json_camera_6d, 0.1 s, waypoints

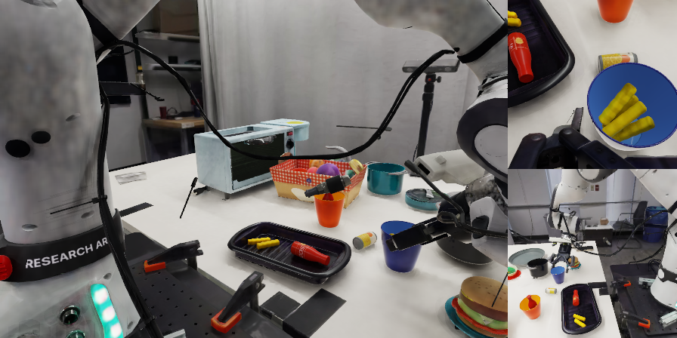R 289 136 583, -30 47 83, 90 -14 41, 88. Camera 360, -4 -96 -27
{"arm": {"position": [0.289, 0.136, 0.583], "rotation": [-0.309, -0.872, 0.380, 0.903, -0.143, 0.406], "gripper": 0.088}}

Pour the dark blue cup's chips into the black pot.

{"arm": {"position": [0.286, 0.145, 0.592], "rotation": [-0.319, -0.856, 0.406, 0.902, -0.144, 0.406], "gripper": 0.084}}
